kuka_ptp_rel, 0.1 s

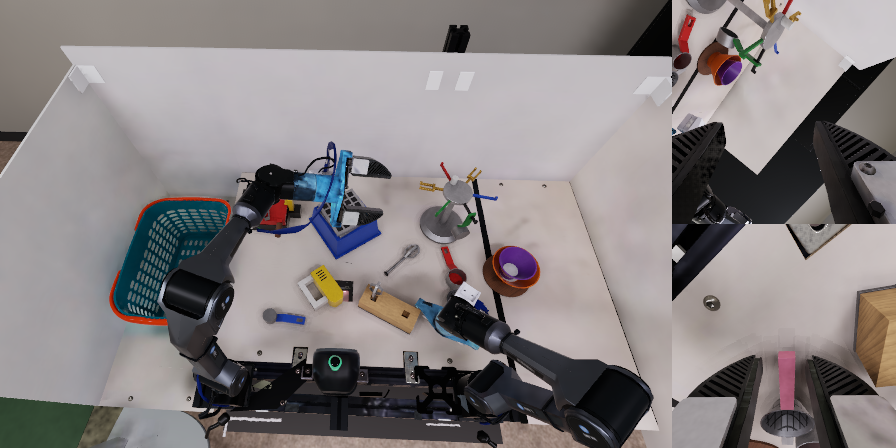R joints 40 69 -24 -18 50 90, 146 -230 171, 18 -15 -97, 61 80 -2, 39. L joints -18 101 -85 -78 62 -32, 359 -47 450, 15 -95 -27, 62 -12 78, 74. Camera -89 29 1077, 50 3 -86, 4 -100 -1

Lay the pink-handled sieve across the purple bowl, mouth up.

R: PTP_REL {A1 -0.13, A2 -0.33, A3 0.19, A4 0.01, A5 -0.15, A6 -0.17}
R: GRIP(0.0)
L: GRIP(74.5)
